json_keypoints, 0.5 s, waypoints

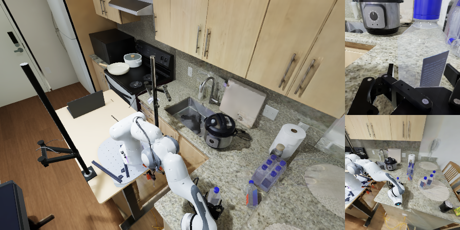R 199 -593 238, 93 33 -17, 33 -94 -2, 88. Camera -324 -783 1353, 50 56 -66, 74 -67 0
{"arm": {"points": [87.7, -632.2, 258.2, 181.5, -541.9, 239.1, 217.2, -644.0, 237.4]}}

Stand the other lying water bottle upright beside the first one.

{"arm": {"points": [51.3, -642.3, 274.3, 145.7, -552.6, 254.7, 180.7, -654.9, 253.4]}}
